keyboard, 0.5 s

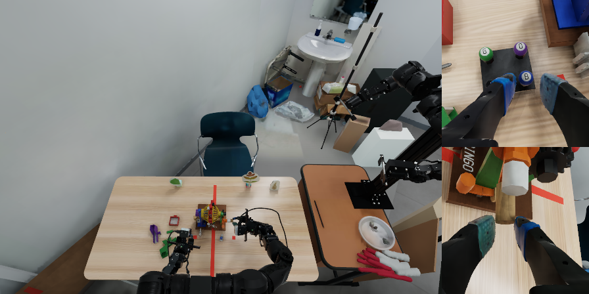R 62 1176 419, -75 50 44, 3 -64 77, 15. L -186 1247 363, 13 65 75, 99 0 -16, 22. Camera 1273, -1 78 62, 100 1 0

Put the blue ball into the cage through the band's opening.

R> x15 L> d1 r10 x22
